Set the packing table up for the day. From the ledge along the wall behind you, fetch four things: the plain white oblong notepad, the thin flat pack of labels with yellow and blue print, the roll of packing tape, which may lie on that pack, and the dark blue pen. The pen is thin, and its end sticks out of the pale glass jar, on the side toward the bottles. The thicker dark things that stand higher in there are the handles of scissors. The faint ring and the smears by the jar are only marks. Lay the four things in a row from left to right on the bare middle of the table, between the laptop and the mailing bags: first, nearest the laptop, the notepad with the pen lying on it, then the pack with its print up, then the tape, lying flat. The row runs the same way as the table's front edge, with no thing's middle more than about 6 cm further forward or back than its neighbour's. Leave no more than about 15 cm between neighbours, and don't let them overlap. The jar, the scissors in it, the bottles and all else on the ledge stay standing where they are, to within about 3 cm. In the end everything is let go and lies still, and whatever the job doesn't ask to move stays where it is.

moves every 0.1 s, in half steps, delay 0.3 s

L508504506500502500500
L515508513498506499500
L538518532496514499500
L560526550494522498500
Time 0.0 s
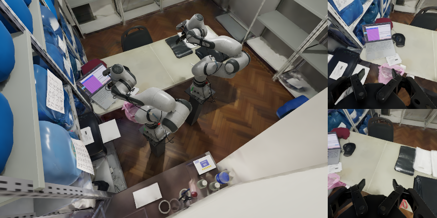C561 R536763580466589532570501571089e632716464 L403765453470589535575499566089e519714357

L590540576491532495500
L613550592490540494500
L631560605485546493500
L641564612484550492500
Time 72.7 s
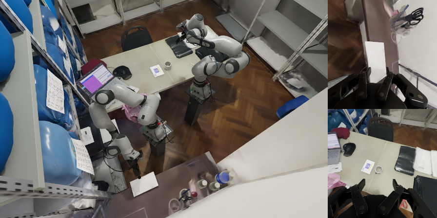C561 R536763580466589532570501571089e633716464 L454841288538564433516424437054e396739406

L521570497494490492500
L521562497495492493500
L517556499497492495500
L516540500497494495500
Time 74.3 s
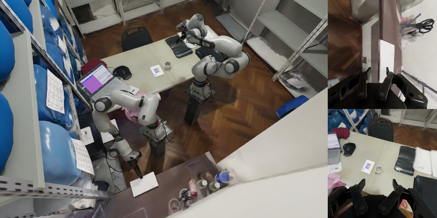C561 R536763580466589532570501571089e633716464 L455857289546557432522418447054e391761406

hold
L502498494
L507498488
L515498476
L518498466
L520498457
L518498450
L517498452e498522480
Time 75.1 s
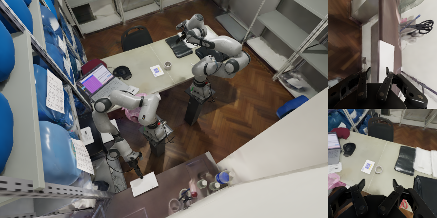C561 R536763580466589532570501571089e633716464 L457857288548557433523418447054e391761405

L514498455501506498500e497524487
L507500470
L503506484
L498508493
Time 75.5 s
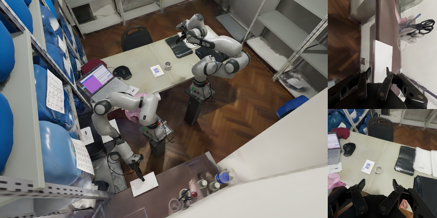C561 R536763580466589532570501571089e633716464 L460856283548556433523418448054e390763400

L497506495
L495494493
L494484492
L498468493
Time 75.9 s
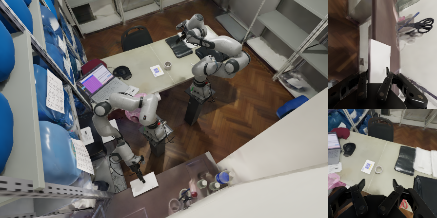C561 R536763580466589532570501571089e633716464 L462856281549556433522418448054e390765399

L500454494
L500450497
L497452503
L496464507503502505500
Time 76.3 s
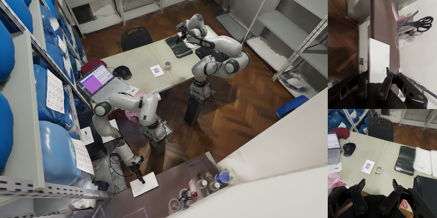C561 R536763580466589532570501571089e633716464 L461855279548555432521417448054e390764399

L498474509505502504500
L498484512505502504460
L498488512505502504460e503478515
L498490509504502501460
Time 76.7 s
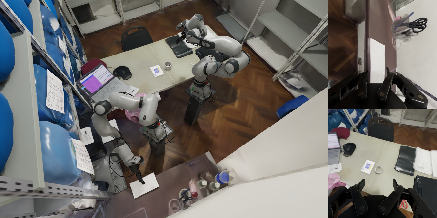C561 R536763580466589532570501571089e633716464 L461850278548555432521417449055e390761399

L498492512505502504460
L498498514505502504468
L498500512503500503478
L499502507502500501487
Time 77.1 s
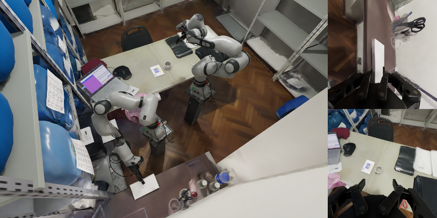C561 R536763580466589532570501571089e633716464 L461848277548555431521417448031e390760399

L498510506503500503489
L496512505503500503489
L496514505503500503489
L497514503
